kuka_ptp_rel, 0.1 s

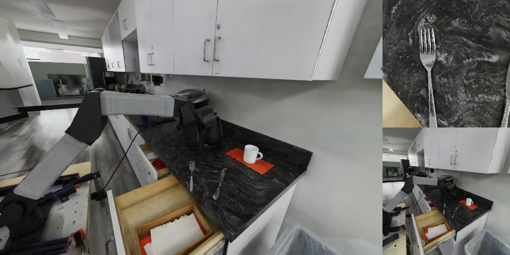R joints -12 135 129 -66 -22 -61, 507 -83 326, 37 30 -88, 77 -63 10, 39. Camera 230 -480 664, 51 78 -36, 84 -54 3

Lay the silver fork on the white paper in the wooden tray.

PTP_REL {A1 -0.06, A2 1.38, A3 2.26, A4 -1.39, A5 -0.09, A6 -0.75}
GRIP(38.8)
